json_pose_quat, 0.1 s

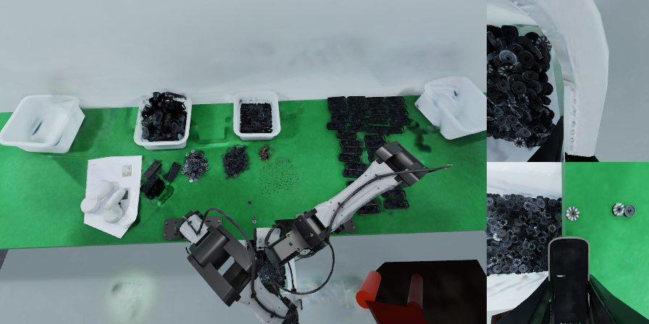R -46 -53 35, 19 28 -94, 98 2 20, 30. L -215 -17 -69, 20 1 -98, -98 -3 -20, 2. Camera -184 41 838, 46 0 -89, -3 -100 -2
{"right": {"position": [-0.046, -0.053, 0.035], "rotation": [0.029, -0.678, -0.715, -0.168], "gripper": 0.030}, "left": {"position": [-0.215, -0.017, -0.069], "rotation": [0.075, -0.714, 0.693, -0.067], "gripper": 0.002}}

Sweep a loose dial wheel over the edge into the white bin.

{"right": {"position": [-0.018, -0.031, 0.072], "rotation": [0.075, -0.682, -0.709, -0.167], "gripper": 0.025}, "left": {"gripper": 0.000}}
